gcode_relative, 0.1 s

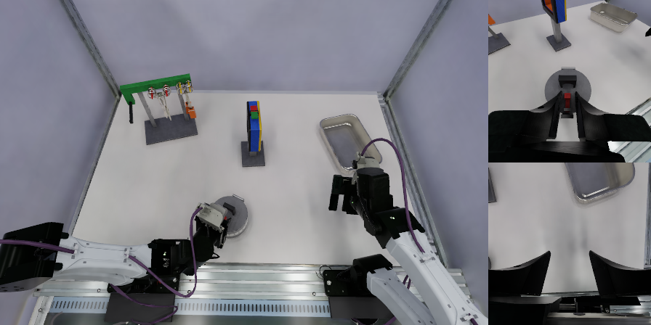R 223 -283 104, 71 -4 -71, -6 -100 0, 84. L 162 81 96, 85 -44 -27, -46 -89 -1, 26. Camera -110 12 854, 52 2 -85, 2 -100 -1

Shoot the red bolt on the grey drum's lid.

T2 G91 G1 X0.0 Y0.0 Z0.0 A0.0 B0.0 C0.0 S25.7
